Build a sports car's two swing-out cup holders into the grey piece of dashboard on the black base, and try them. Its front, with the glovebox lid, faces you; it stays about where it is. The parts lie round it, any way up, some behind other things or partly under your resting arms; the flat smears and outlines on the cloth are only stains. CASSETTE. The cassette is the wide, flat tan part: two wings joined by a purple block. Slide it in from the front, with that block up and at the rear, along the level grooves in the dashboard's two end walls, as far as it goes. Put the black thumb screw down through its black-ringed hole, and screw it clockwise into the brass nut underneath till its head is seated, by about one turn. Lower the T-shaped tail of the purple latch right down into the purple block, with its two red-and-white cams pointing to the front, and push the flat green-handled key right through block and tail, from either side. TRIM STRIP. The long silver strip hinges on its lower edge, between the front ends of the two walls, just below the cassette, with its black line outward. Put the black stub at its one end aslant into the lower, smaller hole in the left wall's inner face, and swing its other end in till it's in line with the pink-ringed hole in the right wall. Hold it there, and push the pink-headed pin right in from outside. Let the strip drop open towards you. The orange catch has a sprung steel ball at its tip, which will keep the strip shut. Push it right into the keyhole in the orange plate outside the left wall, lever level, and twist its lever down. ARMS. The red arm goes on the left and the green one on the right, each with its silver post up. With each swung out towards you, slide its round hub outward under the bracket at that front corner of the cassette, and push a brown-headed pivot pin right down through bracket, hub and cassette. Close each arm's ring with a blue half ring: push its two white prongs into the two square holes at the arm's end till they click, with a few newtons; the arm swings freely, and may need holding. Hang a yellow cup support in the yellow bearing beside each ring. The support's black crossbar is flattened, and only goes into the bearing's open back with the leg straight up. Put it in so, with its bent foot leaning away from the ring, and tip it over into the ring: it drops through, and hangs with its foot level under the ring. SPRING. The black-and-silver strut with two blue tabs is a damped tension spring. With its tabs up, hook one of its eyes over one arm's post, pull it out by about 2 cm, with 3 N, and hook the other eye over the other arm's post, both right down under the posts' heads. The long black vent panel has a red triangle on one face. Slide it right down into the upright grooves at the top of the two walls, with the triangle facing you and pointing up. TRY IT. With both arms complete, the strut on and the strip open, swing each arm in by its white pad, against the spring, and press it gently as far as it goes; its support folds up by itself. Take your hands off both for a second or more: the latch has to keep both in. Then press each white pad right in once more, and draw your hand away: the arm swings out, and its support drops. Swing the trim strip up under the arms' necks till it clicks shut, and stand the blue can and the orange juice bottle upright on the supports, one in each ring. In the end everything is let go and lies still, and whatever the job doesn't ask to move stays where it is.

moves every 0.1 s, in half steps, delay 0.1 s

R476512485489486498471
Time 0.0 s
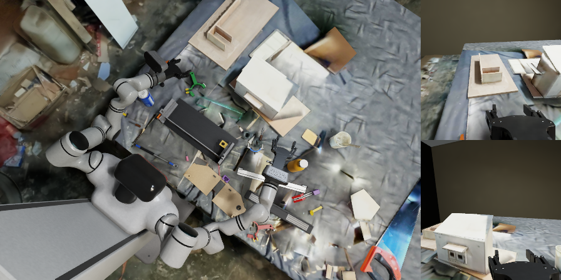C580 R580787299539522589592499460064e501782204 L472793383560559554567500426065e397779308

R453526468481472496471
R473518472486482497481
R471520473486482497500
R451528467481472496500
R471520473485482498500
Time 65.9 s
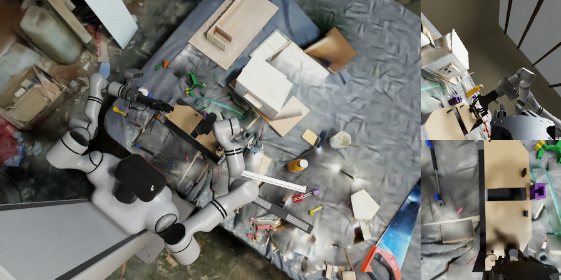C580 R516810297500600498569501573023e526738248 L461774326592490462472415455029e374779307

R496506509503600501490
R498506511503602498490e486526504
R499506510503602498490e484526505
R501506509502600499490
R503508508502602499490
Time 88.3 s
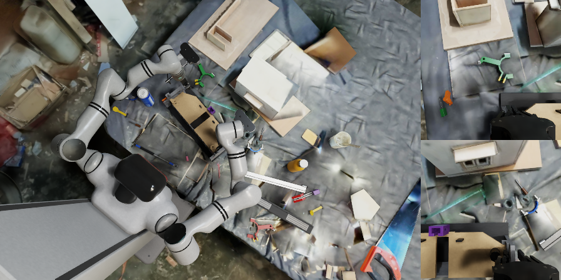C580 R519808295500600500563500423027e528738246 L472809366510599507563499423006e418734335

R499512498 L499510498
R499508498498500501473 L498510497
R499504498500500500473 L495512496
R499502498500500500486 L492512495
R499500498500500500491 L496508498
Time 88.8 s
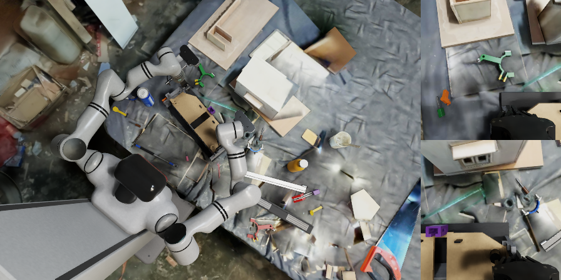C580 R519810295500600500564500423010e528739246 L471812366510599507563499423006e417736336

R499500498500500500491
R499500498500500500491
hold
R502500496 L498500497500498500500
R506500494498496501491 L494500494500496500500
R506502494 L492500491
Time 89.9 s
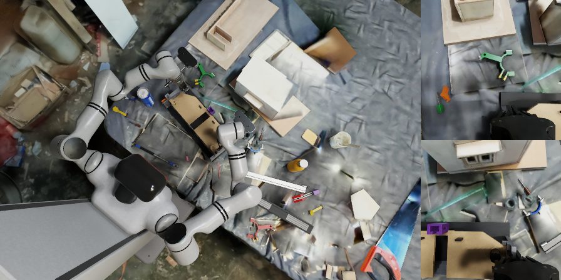C580 R519810295499600500567501425011e528739245 L470812364511599509566500425006e414739336

R507500493 L490504492
R507500493 L490504492
R507502493 L490504492
R507502493 L490504492
R507500493 L490504492
R507500493 L490504492
R507502493 L490504492
R507502493 L490504492
R507500493 L490504492
R507500493 L490504492
R507502493 L490504492
R510502494499498498490 L484504486498496504500
R512500492499496498490 L481504481498494504500
R513500491499494498490 L477506479497496502500
R515502490498494497490 L477506479495494503500
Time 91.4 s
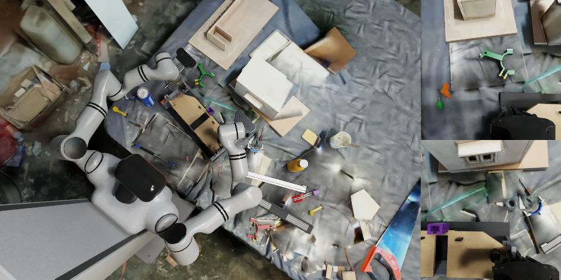C580 R519810295499600501568501427011e528739245 L469812363511599510568500427006e413740337

R515502490498494497490 L476506477496492505500
R515502490498494497490 L475504476496494505500
R518502491496494498490 L475506476496496505500
R518502491496494498490 L475506476495494503500
R520502490498496497490 L478506476495494503500
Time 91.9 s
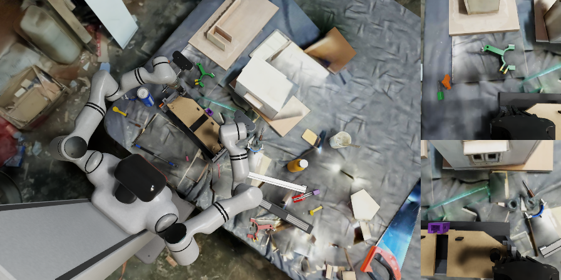C580 R520810295498600500573502432011e529739244 L466811359511599511572499431006e409742337

R520502490498496497490 L478506476496494505500
R520502490498496497490 L477506475496494505500
R520502490498496497490 L477506475498494504500
R521502489498496497490 L477506475496494505500
R521502489497496495490 L477508475495494503500
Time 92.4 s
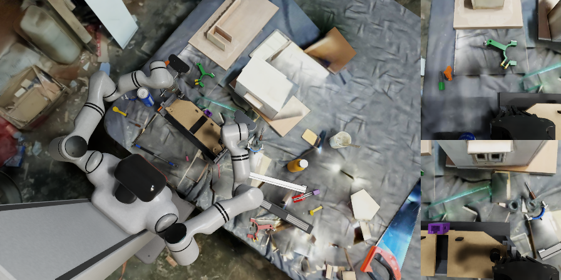C580 R521810295498600501576502436011e529739243 L464811356510599511576500435006e407744337

R521502489497496495490 L479506475495494503500
R521502489497496495490 L479506475496496505500
R521502489 L482506479496496505500
R521502489498498497490 L482508479495496503500
R521502489498496497490 L482508476495496503500
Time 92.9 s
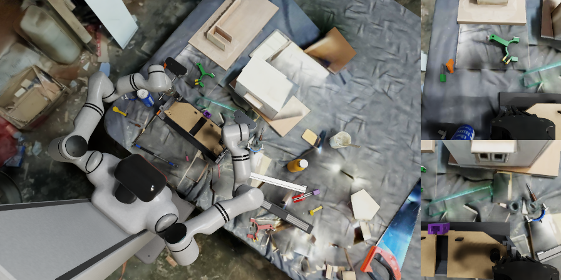C580 R522810294498600501579502439011e530738243 L462811353510599512579499439006e405746337

R521502489 L483506477496498505500
R520502490495500496490 L486506483
R518502491495502496490 L488506489
R518502491497502495490 L489506490
R517502489 L490504492
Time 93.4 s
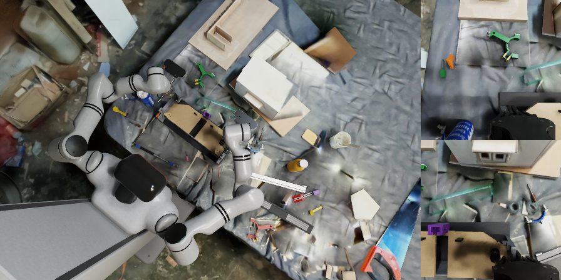C580 R522810294498600501580502441011e530738243 L461812351509599511580499440006e404747337

R517502489 L490504492
R518502491 L489504490
R518502491 L491504489
R515502490 L490504492
R515502490 L490504492
R518502491 L492504491
R518502491 L492504491
R515502490 L492504491
R515502490 L492504491
R512500492 L499502498498500501500
R508500495499500498491 L509500506
R503500498 L509498506
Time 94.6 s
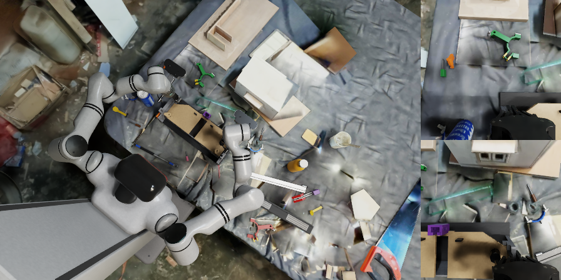C580 R522810294498600501580502440010e530738243 L461812351508599510580500440006e405747337

R500500500 L508496502
R502500499499500498516 L506476501
R502500499500500500516 L505460504
R502500499500500500512 L507466507
R500484500 L505466504
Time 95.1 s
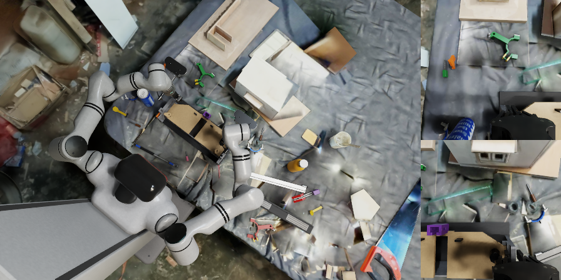C580 R522810294498600500580502440023e530738243 L461808352507599510580500440006e406744338

R500470500 L504456502
R501470502 L508466505
R501480502 L507486503
R500484500 L504496502
R498484501 L504496502
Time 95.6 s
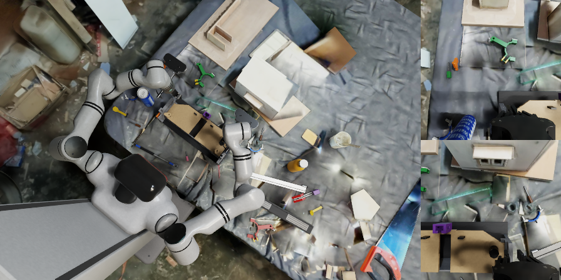C580 R523804294498600500580501440024e530735244 L461802352507599510580500440006e407741338

R498484501 L504496502
R498490501 L504496502
L504496502e493492504
L504496502e493492504
L505498504
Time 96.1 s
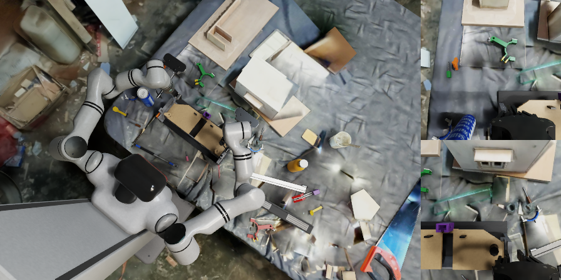C580 R523802294499600500580501440024e530734244 L461802352507599510580500440006e407740339

L504498502
L504498502
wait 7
R526504486502504496506
R553508471505508492506
R571512462505512490500
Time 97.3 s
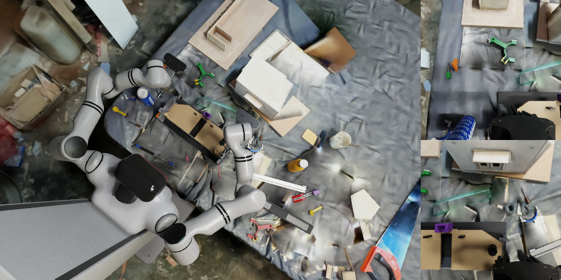C580 R525802292500600502580501439028e532734241 L462802352508599510580499440006e407740339

R546508475505510492500
R543508475506510494500
R554510470507510493500
R570512460505512490500
R546508475503508493500
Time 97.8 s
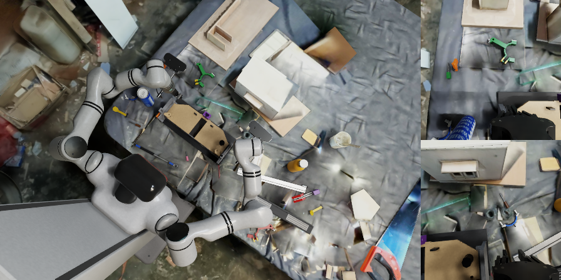C580 R539804285507600507574499432030e537737229 L462802352508599510580499440006e407740339

R546508475503508493500
R555508472506510491500
R567510460505512490500
R545508474505508492500
R545508474505508492500
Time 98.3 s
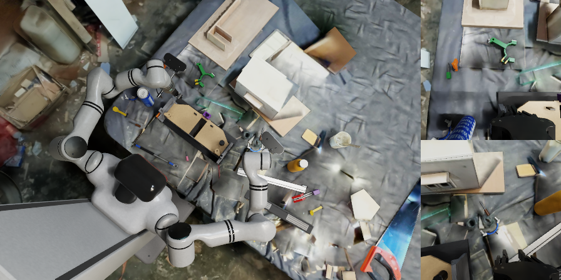C580 R552806277514598510568497426030e539738219 L462802352508599510580499440006e407740339

R554508470506508491500
R568510459505512490500
R545508474503508493500
R543508475503508493500
R554510470506510491500
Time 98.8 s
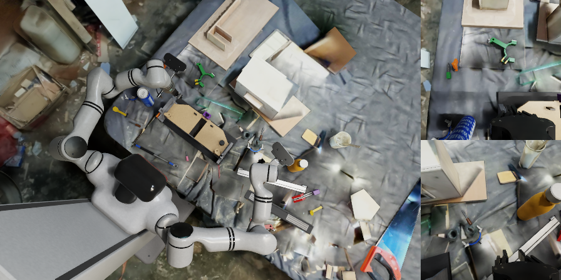C580 R564808271522597513562497422030e540739209 L462802352508599510580499440006e407740339

R567512457505512490500
R544508472503508493500
R544506472503508493500
R556508469506510491500
R569512456505512490500e490518466
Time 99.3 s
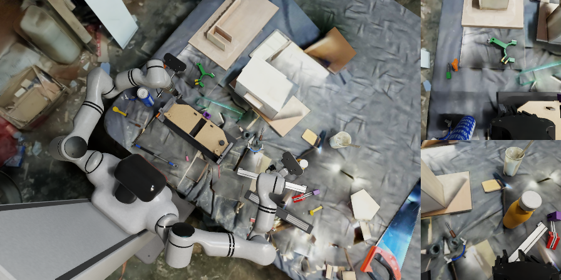C580 R577810264529594516555497417030e539740201 L462802352508599510580499440006e407740339

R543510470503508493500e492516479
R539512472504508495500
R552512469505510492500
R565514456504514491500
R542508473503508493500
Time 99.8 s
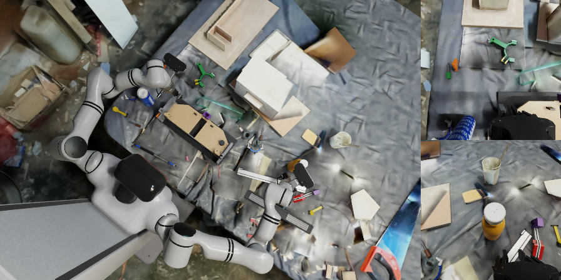C580 R591812256537591517548497412030e537742195 L462802352508599510580499440006e407740339

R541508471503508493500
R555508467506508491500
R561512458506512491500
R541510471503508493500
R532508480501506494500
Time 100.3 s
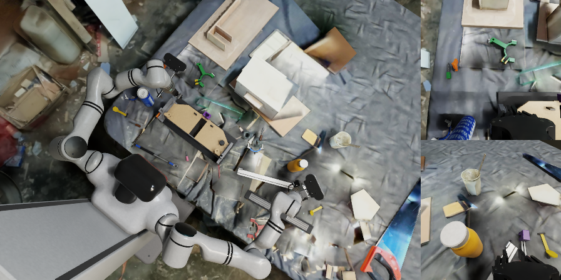C580 R603813249545587518540498408030e536744191 L462802352508599510580499440006e407740339

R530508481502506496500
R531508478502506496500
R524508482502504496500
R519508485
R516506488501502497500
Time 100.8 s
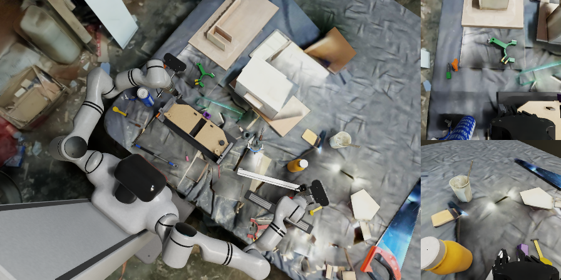C580 R611814244549585518536499407030e535745190 L462802352508599510580499440006e407740339

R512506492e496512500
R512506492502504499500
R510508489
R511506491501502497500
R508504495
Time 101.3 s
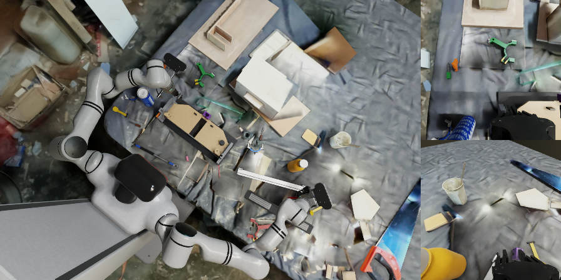C580 R614815242551584518534500406030e535746191 L462802352508599510580499440006e407740339

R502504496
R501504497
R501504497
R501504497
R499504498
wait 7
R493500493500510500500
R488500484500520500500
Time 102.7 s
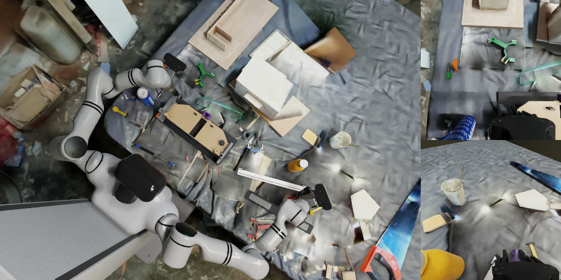C580 R615815242552584517532500405030e535747190 L462802352508599510580500440006e407740339

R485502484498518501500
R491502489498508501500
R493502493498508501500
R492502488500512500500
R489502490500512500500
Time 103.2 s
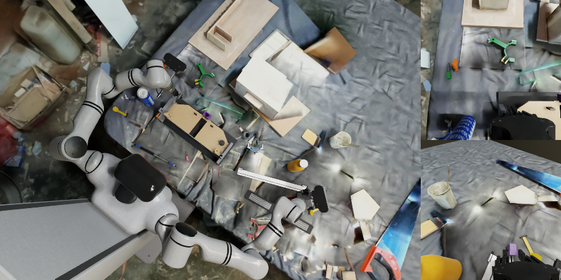C580 R612815239553584510519500402030e534747190 L462802352508599510580500440006e407740339

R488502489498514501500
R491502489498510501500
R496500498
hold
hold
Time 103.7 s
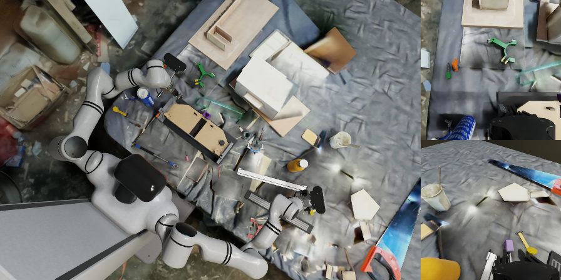C580 R610816237554584506511500401030e534748191 L462802352508599510580500440006e407740339

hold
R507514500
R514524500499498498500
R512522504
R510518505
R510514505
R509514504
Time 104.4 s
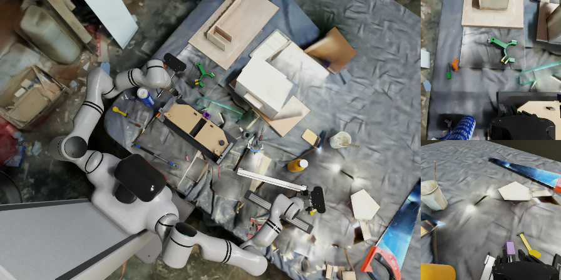C580 R613820237554584506512499401030e534750192 L462802352508599510580500440006e407740339

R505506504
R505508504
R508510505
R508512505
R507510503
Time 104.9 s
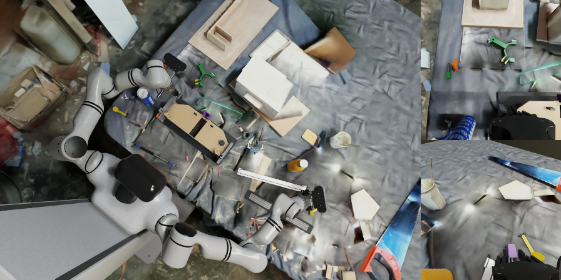C580 R615823237554584506512499401030e534751194 L462802352508599510580500440006e407740339

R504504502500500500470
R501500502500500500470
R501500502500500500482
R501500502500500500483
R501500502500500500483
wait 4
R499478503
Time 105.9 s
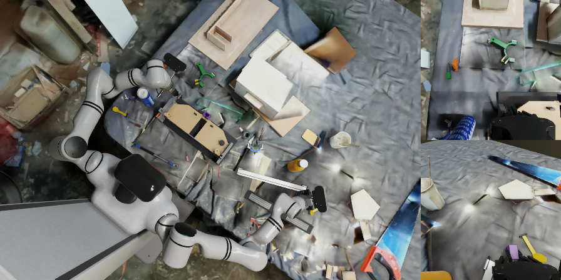C580 R616824237554584506512499401018e534751195 L462802352508599510580500440006e407740339

R498458504
R480456520500496500490
R457470537500492500490
R451480538500492500490
R452482533500492500490
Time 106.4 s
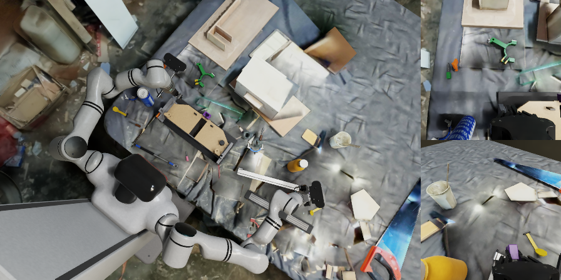C580 R609817243554584508515500401018e534749194 L462802352508599510580500440006e407740339

R448482538500492500490
R445484540498492501490
R466490524498494501490
R466486529500494500490
R453484535500494500490
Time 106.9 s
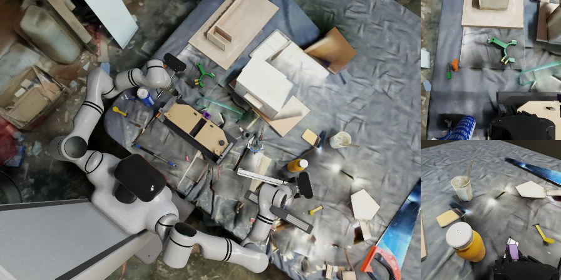C580 R598813251553584510521499402018e534750195 L462802352508599510580500440006e407740339

R445480547500490500490
R467488526500494500490e497512514
R467484526500492500490e497510514
R454478532500492500490
R444472546501488502490
